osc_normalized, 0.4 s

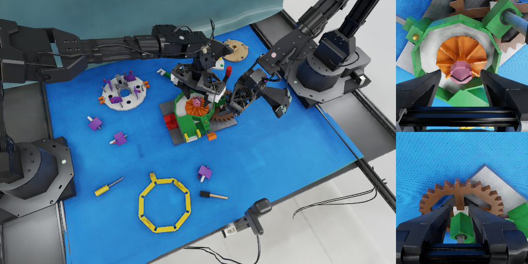R 0 -140 54, 21 17 -96, -63 78 0, 23. L 33 -28 89, -1 1 -100, -80 -61 0, 51. Camera -331 135 646, 42 -20 -89, -39 -92 2

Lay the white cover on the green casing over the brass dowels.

[-0.030, 0.005, 0.087, 0.021, 0.013, -0.024, 0.24, -0.004, 0.000, 0.063, 0.000, 0.000, 0.000, -0.58]
